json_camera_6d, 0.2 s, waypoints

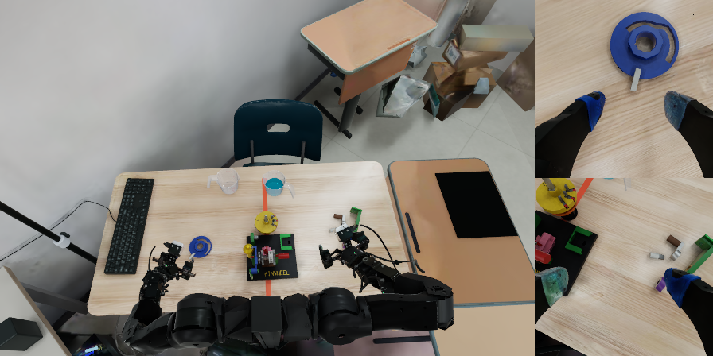R 219 209 1077, -32 -24 91, 90 -39 21, 91. L -307 302 1208, 25 -12 96, 93 30 -20, 55. Camera 1242, -2 -50 -87
{"right": {"position": [0.219, 0.209, 1.077], "rotation": [-0.310, -0.886, -0.346, 0.895, -0.394, 0.208], "gripper": 0.091}, "left": {"position": [-0.307, 0.302, 1.208], "rotation": [0.265, -0.946, -0.186, 0.931, 0.301, -0.204], "gripper": 0.055}}

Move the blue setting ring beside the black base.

{"right": {"position": [0.219, 0.209, 1.077], "rotation": [-0.310, -0.886, -0.346, 0.895, -0.394, 0.208], "gripper": 0.091}, "left": {"position": [-0.287, 0.286, 1.206], "rotation": [0.167, -0.977, -0.130, 0.970, 0.186, -0.153], "gripper": 0.056}}
